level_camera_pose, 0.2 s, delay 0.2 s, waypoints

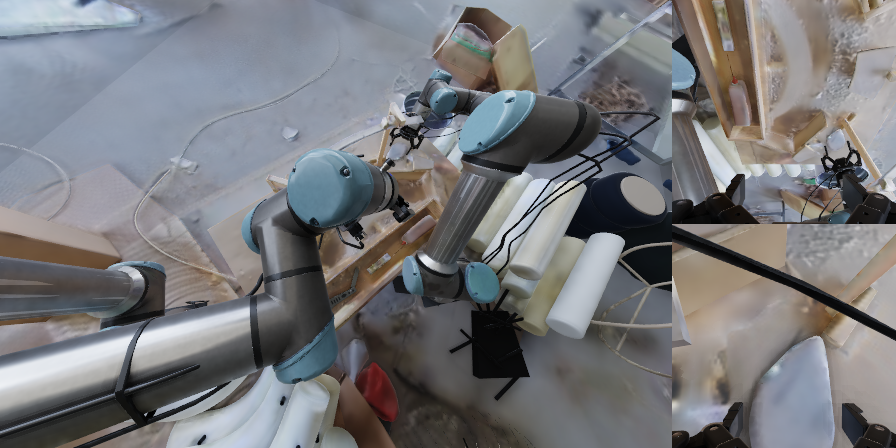R 380 750 637, -19 93 -32, -87 0 50, 88. L 168 391 212, 53 74 41, -61 0 79, 88. Camera 765, 8 95 31, 100 -9 0
R595687409481593468413500550088 L542598303553574541439500579088

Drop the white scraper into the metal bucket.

R595688409481593468414500551087 L542598303553574541439500579087
